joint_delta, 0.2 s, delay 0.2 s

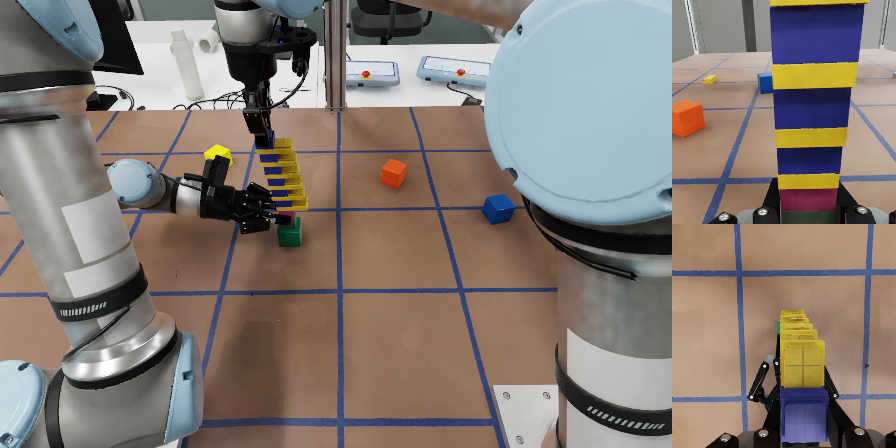R joints 127 -66 70 -94 -91 127, 458 132 277, 0 0 -100, -100 -1 0, 32. L joints -73 -115 -126 -74 22 139, 459 110 80, 1 -96 -26, -100 -1 -1, 32. Camera -138 6 668, 69 0 -72, -1 -100 -1

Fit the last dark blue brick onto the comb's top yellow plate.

R500500502498500500473 L500500500500500500468
